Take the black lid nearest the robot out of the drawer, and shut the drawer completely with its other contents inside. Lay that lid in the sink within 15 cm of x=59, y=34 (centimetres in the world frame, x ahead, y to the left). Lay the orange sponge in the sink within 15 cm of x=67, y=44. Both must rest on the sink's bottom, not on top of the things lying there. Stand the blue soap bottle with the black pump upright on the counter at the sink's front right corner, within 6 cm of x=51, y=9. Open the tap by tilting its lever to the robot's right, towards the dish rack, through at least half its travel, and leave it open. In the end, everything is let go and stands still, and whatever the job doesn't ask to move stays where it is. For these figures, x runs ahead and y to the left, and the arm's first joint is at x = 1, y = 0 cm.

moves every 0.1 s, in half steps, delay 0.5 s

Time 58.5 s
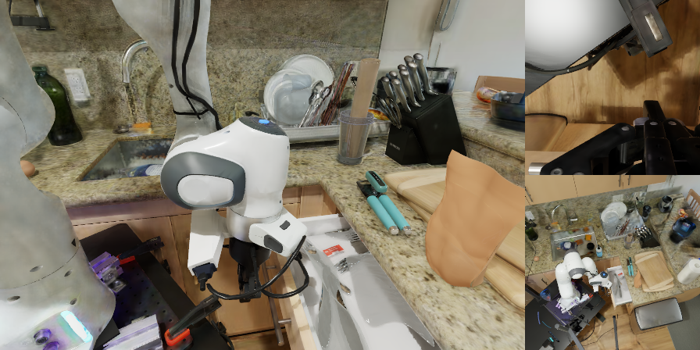C528 R487613337489599498483500598000e447446331

R504508501
R502504500
hold
hold
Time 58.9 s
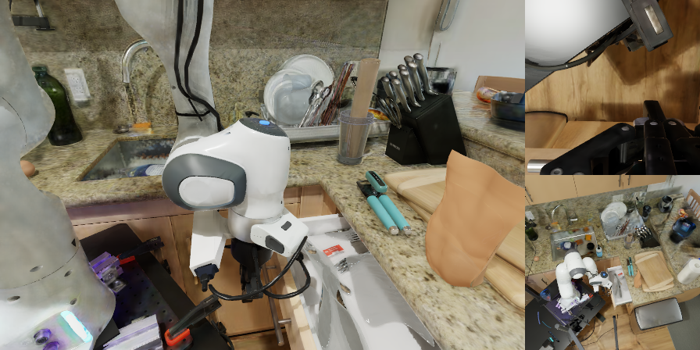C528 R488613337490600498483500599000e449446331

R500496500
R498496500
R498496500
R498496500
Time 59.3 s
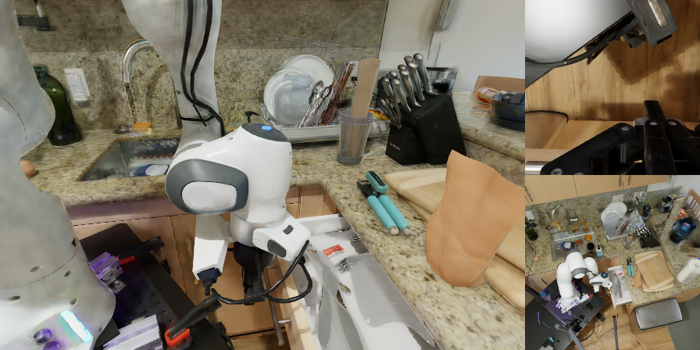C528 R489615337490600498484500599000e451447332

R498496500
R498496500
R498496500
R498496500
R498496500
R498496500
R498496500
R498496500
R496498499
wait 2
R510500502
R524500504
R539500506500500498500
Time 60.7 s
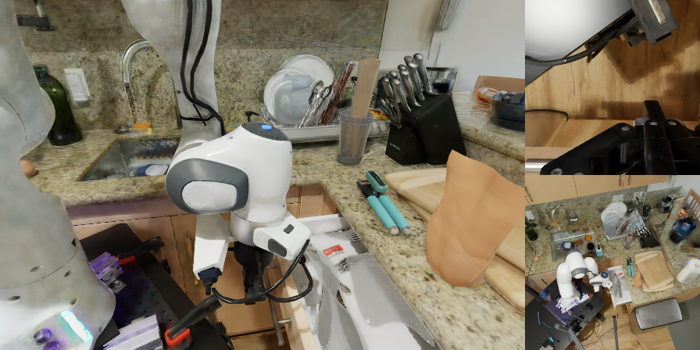C528 R489615337491600498484500599000e451447332

R553502509
R567506511501500492500
R577510510502500486500
R588518510503500478500
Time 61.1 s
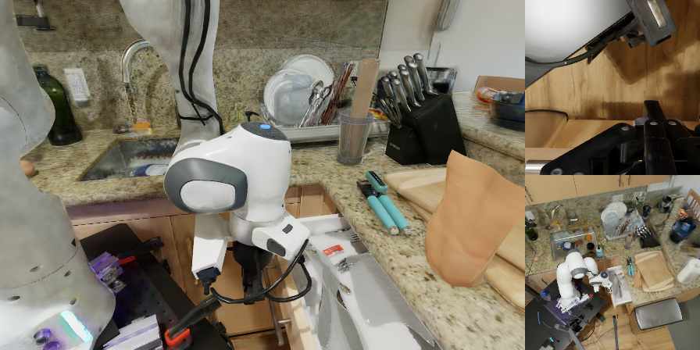C528 R489615337491600498484500599000e450447331

R607520513503500470500
R621520515503502466500
R629520517506502464500
R629522519506502464500
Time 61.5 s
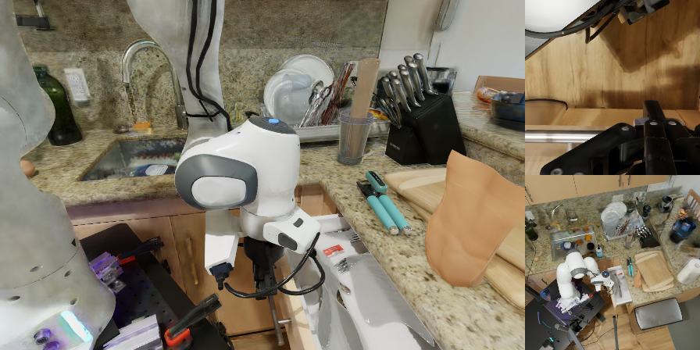C528 R495613339494600499484500599000e451447331

R629522519506500462500
R627522518506500462500
R625522518506500464500
R625524518506500464500
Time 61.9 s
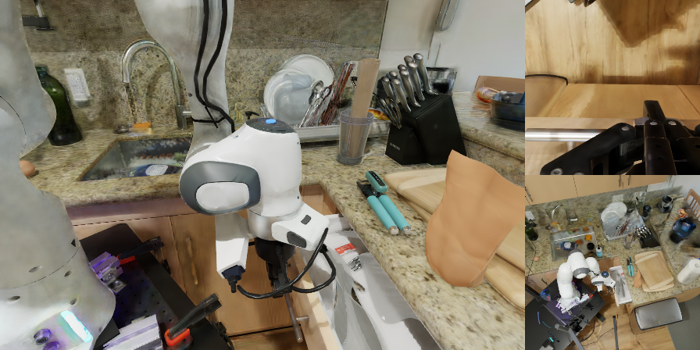C528 R505613340507600501484500599000e454450332

R625524518506500464500
R621524517505500466500
R615524518505498468500
R601524516504498476500
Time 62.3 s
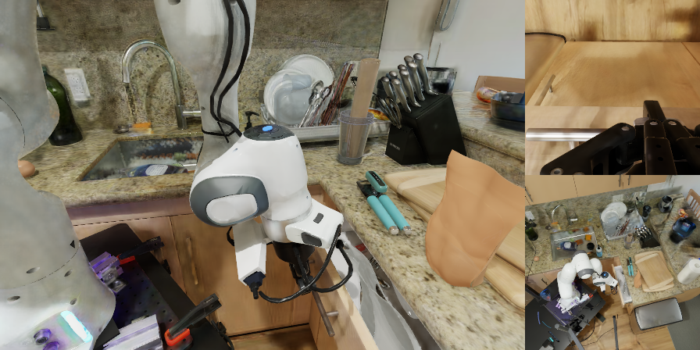C528 R519614342524597504484500599000e462455333

R587522516503498484500
R577522514502498490500
R568518515501498492500
R555518513501496494500
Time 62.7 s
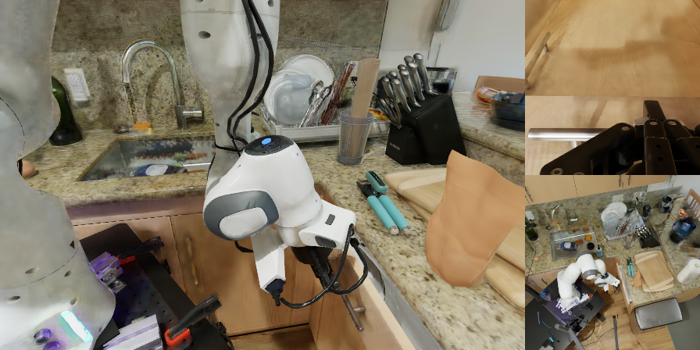C528 R533614344539592505485501599000e469461333

R549518512501496494500
R545518511
R543518511
R541518511
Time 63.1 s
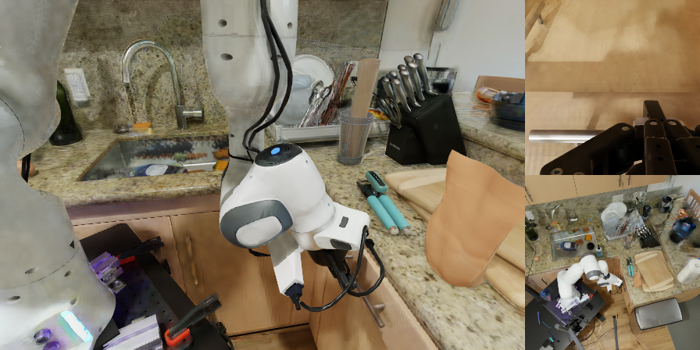C528 R543615345546589506486501599000e474466334

R541518511
R541518511500498498500
R539518510
R535518510
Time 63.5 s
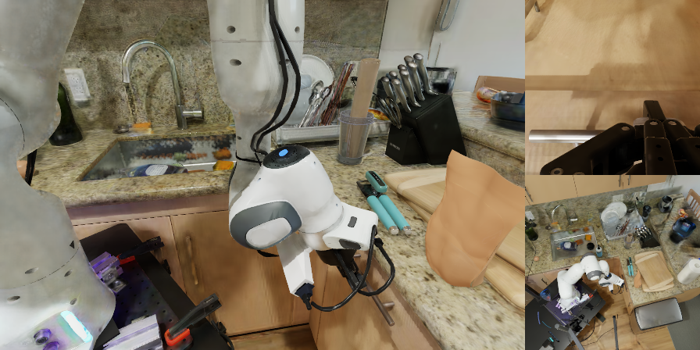C528 R547615346548588506486501599000e475467334

R529518509
R525518508
R523518508
R523518508
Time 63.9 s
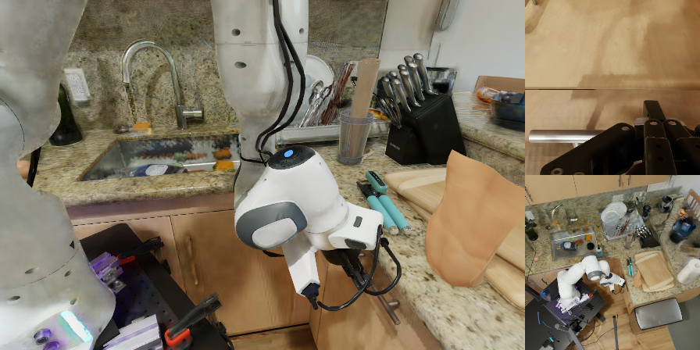C528 R550615347548587507486501599000e476468334

R523516508
R521512507
R519510507
R519508507
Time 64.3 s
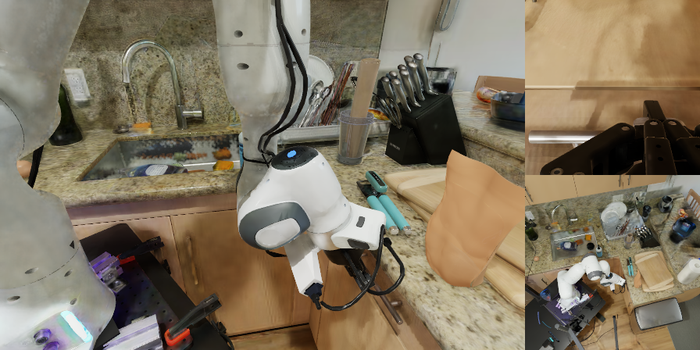C528 R551615347548587507486500599000e476469334

R519506507
R517504507
R517504507
R517502507
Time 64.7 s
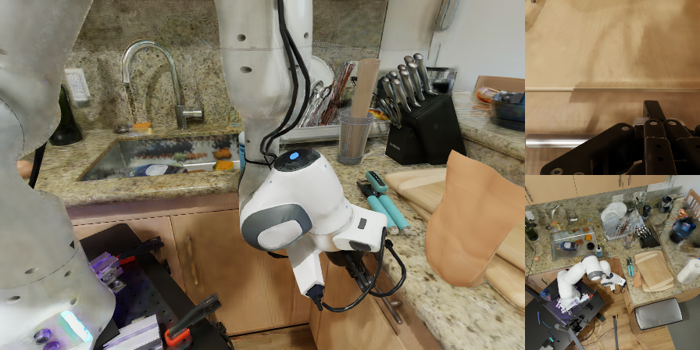C528 R551616347548587507486500599000e477469334

R515502506
R515500506
R513498506
R513498506
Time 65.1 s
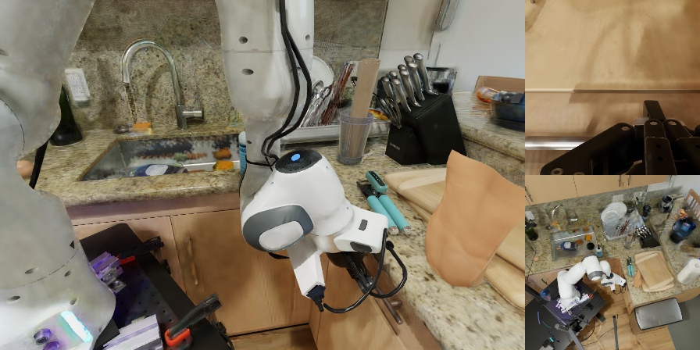C528 R552617347548588506486500599000e477470334

R512496504
R512494504
R512494504
R512494504
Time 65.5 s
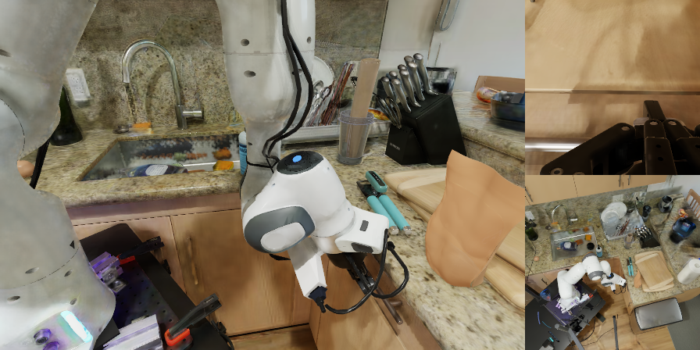C528 R552617347548588506485501599000e478471335

R502488502
R492482501
R462464498502500498500
R432444497502498500500
R411416510502496502500
R393398521501492506500
R400382555501486508500
R408374580500480510500
R413370601500476512500
